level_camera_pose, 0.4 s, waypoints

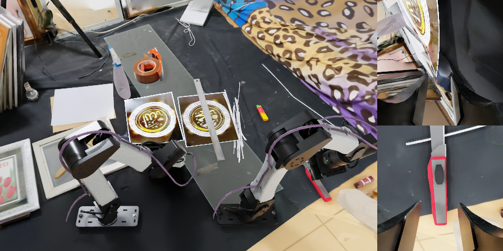R 465 981 549, -7 93 36, 96 -3 26, 54. L -157 988 661, -18 56 81, -5 81 -58, 34. Camera 1040, 0 79 61, 100 0 0
R616745387493593536596497526054 L461747415482556581495581442034

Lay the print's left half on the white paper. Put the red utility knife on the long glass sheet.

R617749386486592537595501532054 L460746415480552583493584446032
